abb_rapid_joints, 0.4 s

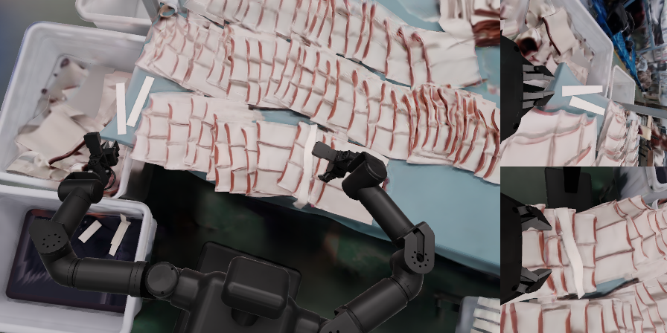R joints -88 -41 94 -93 -34 48 52, 520 -138 129, 5 31 -95, 100 -9 2, 79. L joints 97 77 65 -93 100 7 11, 359 676 69, 64 30 -71, 42 -91 0, 24. Camera 151 39 1454, 21 6 -98, 31 -95 0
T_ROB_R: MoveAbsJ [-88.3,-40.8,93.6,-92.5,-34.3,48.4,52.5], vmax, fine, tool0;
T_ROB_R: g_MoveTo 79.5;
T_ROB_L: MoveAbsJ [97.4,76.9,64.8,-92.6,100.1,6.7,11.4], vmax, fine, tool0;
T_ROB_L: g_MoveTo 24.3;

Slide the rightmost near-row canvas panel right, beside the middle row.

T_ROB_R: MoveAbsJ [-90.0,-39.3,95.7,-92.3,-32.1,47.2,55.7], vmax, fine, tool0;
T_ROB_R: g_MoveTo 79.7;
T_ROB_L: MoveAbsJ [97.4,77.0,64.8,-92.6,100.2,6.6,11.4], vmax, fine, tool0;
T_ROB_L: g_MoveTo 23.5;
